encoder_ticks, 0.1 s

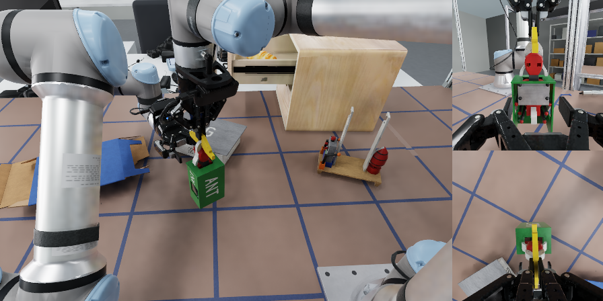R joints 126 -90 100 -102 -91 -173, 327 21 274, 3 1 -100, -50 87 0, 8. L joints -94 -135 -80 -146 55 -180, 379 53 163, -86 -52 0, -52 86 0, 69. Camera -168 -14 644, 76 -4 -65, -5 -100 -1
3483,1026,3186,890,1010,77,8,978,516,1137,391,2678,3,69

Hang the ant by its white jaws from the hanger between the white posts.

3439,1001,3119,974,1007,125,0,985,507,1153,382,2684,2,70
